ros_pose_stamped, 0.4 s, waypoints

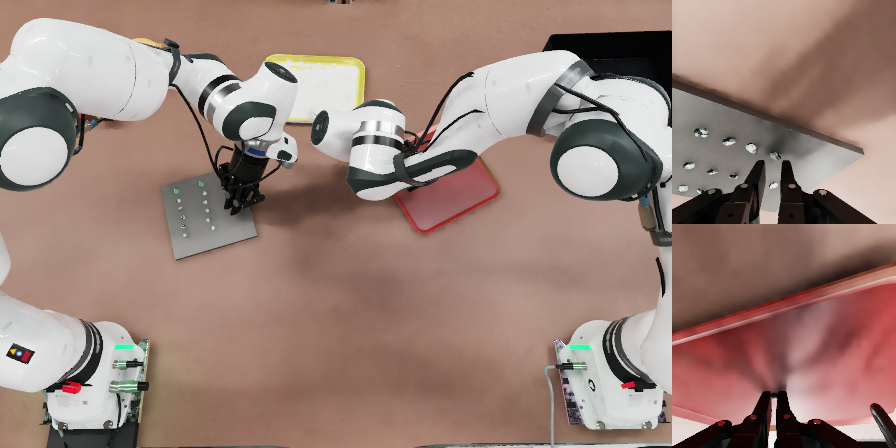R 420 -193 18, 7 -71 -70, 99 11 -1, 8. L 329 270 35, -42 41 -81, -69 -72 0, 17. Camera -93 15 1045, 35 1 -94, 0 -100 -1
right_pose: {position: {x: 0.4197, y: -0.1925, z: 0.0176}, orientation: {x: 0.613, y: 0.689, z: -0.260, w: 0.284}}
right_gripper: {position: 0.0083}
left_pose: {position: {x: 0.3287, y: 0.2697, z: 0.0345}, orientation: {x: -0.883, y: 0.356, z: 0.283, w: 0.116}}
left_gripper: {position: 0.0171}

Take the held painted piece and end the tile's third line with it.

right_pose: {position: {x: 0.4125, y: -0.1330, z: 0.1050}, orientation: {x: 0.660, y: 0.719, z: -0.150, w: 0.160}}
right_gripper: {position: 0.0002}
left_pose: {position: {x: 0.3471, y: 0.2250, z: 0.1097}, orientation: {x: -0.880, y: 0.359, z: 0.297, w: -0.093}}
left_gripper: {position: 0.0173}
